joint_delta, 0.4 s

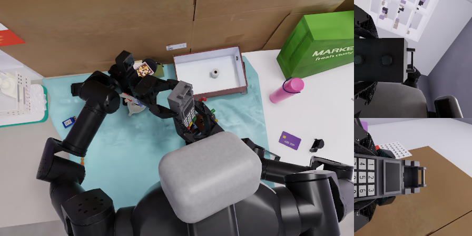R joints -2 -46 68 -115 -21 -49 -19, 289 11 331, 68 62 40, 73 -62 -29, 72. L joints -30 36 -39 -96 63 22 -88, 295 3 363, -52 -78 34, -73 61 29, 72. Camera 139 44 1116, 16 -2 -99, -12 -99 0

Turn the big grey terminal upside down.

R500500500502500501500459 L498498499504499499495513
